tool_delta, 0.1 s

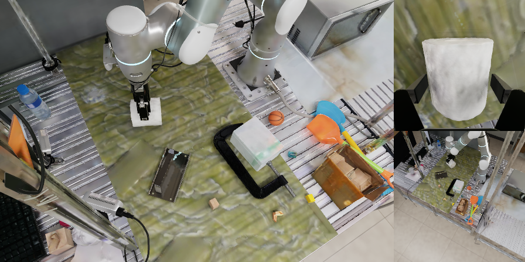R -147 925 552, 1 100 0, 11 0 -99, 93. Camera 1003, 4 89 45, 100 -5 0

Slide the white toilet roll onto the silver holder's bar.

R501499503500500500500
